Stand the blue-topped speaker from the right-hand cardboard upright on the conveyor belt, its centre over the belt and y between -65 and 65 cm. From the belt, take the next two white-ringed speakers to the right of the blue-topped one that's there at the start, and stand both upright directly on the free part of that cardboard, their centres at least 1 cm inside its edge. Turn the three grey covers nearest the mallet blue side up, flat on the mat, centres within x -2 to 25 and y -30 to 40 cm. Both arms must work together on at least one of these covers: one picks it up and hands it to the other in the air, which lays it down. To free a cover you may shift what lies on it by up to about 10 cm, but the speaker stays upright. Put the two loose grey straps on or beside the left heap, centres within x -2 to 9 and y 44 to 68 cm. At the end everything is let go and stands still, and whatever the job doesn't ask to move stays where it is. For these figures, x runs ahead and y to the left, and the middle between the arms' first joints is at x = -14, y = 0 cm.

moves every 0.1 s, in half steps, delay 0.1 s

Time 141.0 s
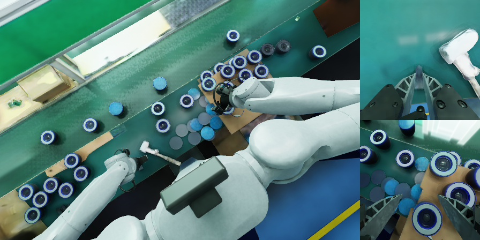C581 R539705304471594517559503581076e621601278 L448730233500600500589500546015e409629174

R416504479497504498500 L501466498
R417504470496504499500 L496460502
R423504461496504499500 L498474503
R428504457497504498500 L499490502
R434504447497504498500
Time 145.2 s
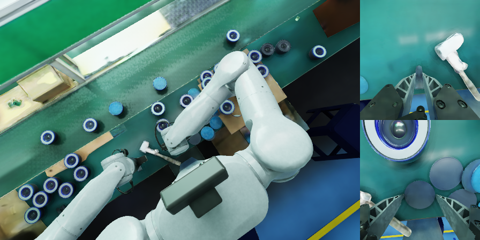C581 R495730259500600500590500543067e547641312 L448723232500600500589500546015e409626173

R499500502500500500493
R500500500500500500494
R500500500500500500494
R500472500500500500504 L479500484
R500444500 L460498469500498500490
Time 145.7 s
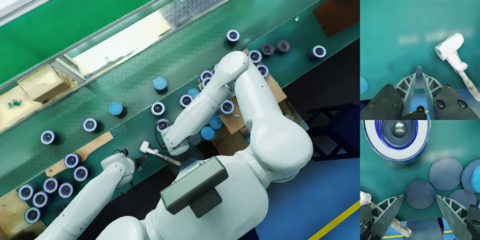C581 R495729259500600500590500543065e546641312 L448723232500600500589500546015e409625172

R496456502 L446498458
R496484502e486474510 L446500458499496502490
Re483476508 L447500456
R499498504 L447500456499496502490
L447500456
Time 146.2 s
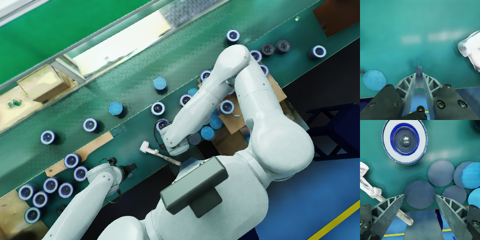C581 R494723259500600500591500542065e545636314 L436722224500600501588500547015e412615162

L446500455499496502490
Re486484503 L446500455
Re485480505 L447502453497496501490
L449502454
L447500456497496501490
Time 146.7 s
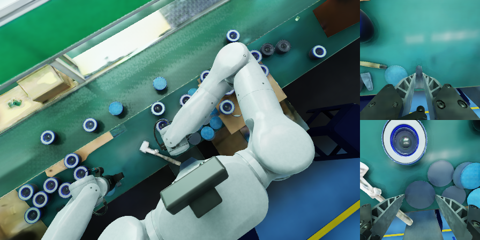C581 R494723259500600500590500543065e543634315 L424722214500600501587499549015e416606155

L447500456499494502490
L446500455
Re486484503 L447500453
Re486484503 L449500454497496501490
L449500454
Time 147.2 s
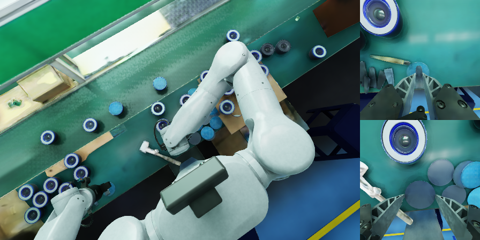C581 R494723259500600500591500543065e542632315 L411722204500600501586500551015e419600150

L449500454497496501490e504478501
L449500454e503478502
L447500456499496502490
L466500471
L470500476
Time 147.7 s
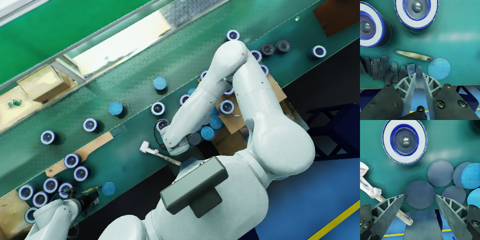C581 R494723259500600500590500543065e542631315 L398721194499600500584500554015e421596150

L472502477
L468504472
L479502481
L485508486
L489514488498498499490
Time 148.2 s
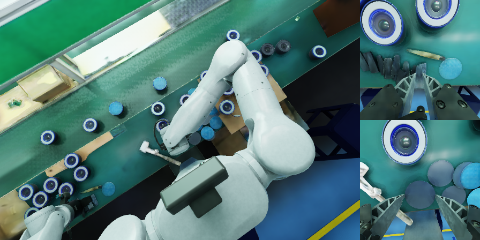C581 R494723259500600500590500543065e542631315 L393722190499600500584500554015e421596150

L492516490
L495512492
L495512492
L494512494
L494512494
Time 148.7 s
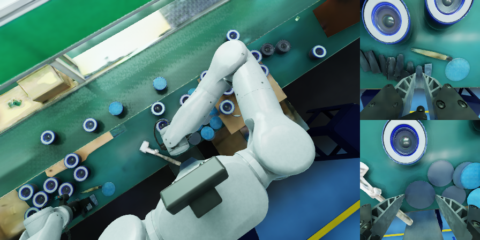C581 R494723259500600500590500543065e542631315 L391724188500600500584500555015e420598150

R500500500500500500490 L496508495
L501504496500500500517
R500500500500500500504 L501500498500500500517
L502500497500500500513
hold
